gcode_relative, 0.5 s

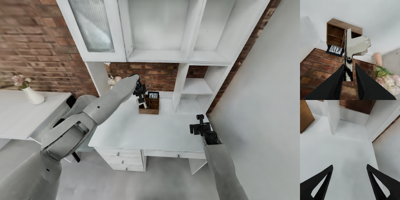R 602 -297 114, 81 -9 -59, 2 -99 17, 89. L 793 134 263, 46 -8 -88, -17 97 -18, 29. Base. Camera 157 60 779, 74 0 -67, 0 -100 0

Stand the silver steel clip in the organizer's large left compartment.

T2 G91 G1 X11.6 Y-19.5 Z5.5 A5.9 B-4.6 C-6.6 S0.0
